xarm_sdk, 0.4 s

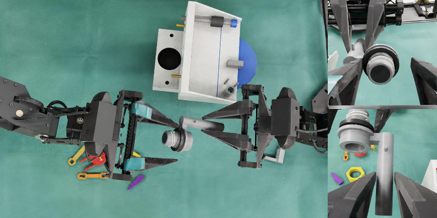R -49 -86 185, 7 95 -29, 100 -7 1, 17. L -86 -18 212, -10 -98 -20, -100 10 1, 55. Camera -143 22 801, 20 -4 -98, 2 -100 4
right.set_servo_cartesian([-48.7, -86.4, 185.0, 178.6, -73.2, 87.3])
right.set_gripper_position(203)
left.set_servo_cartesian([-86.4, -18.3, 212.4, 176.4, -78.5, -92.1])
left.set_gripper_position(669)

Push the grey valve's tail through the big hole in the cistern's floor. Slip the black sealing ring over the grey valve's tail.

right.set_servo_cartesian([-49.8, -85.6, 187.0, 177.6, -73.7, 88.4])
right.set_gripper_position(0)
left.set_servo_cartesian([-80.1, 8.6, 217.2, 176.1, -78.2, -91.3])
left.set_gripper_position(676)
